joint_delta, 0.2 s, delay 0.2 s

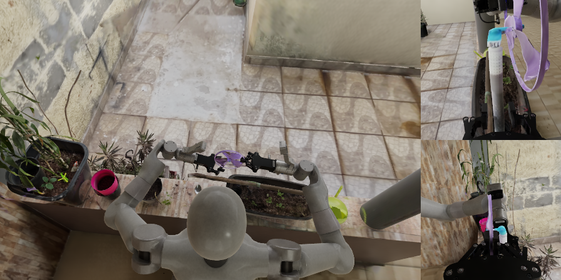R joints 27 56 -23 -102 71 17 61, 388 -89 499, 6 99 10, 99 -5 -11, 4. L joints -43 37 42 -88 -40 18 -67, 413 -6 373, -8 -96 -26, -100 8 0, 31. Camera -141 23 1454, 54 3 -84, 9 -100 2

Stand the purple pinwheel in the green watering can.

R500500500500500500500496 L500516492499492497487504
